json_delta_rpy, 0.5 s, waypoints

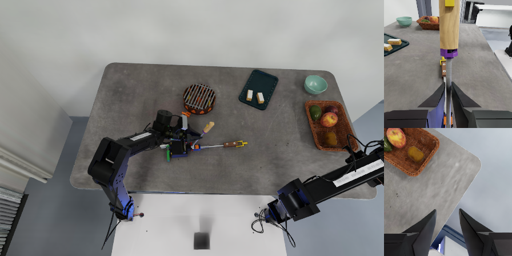R 115 -537 276, 24 -35 -91, -84 -55 -1, 33. L 306 2 134, 6 -93 -35, -100 -7 2, 7. Camera -126 47 979, 49 -1 -87, 1 -100 2

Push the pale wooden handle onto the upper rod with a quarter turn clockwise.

{"right": {"position": {"x": -0.2, "y": -0.1, "z": 0.1}, "grip": 0.39}, "left": {"position": {"x": 0.6, "y": -32.8, "z": -17.1}, "rotation": {"roll": 20.0, "pitch": 1.5, "yaw": 0.1}, "grip": 0.00}}
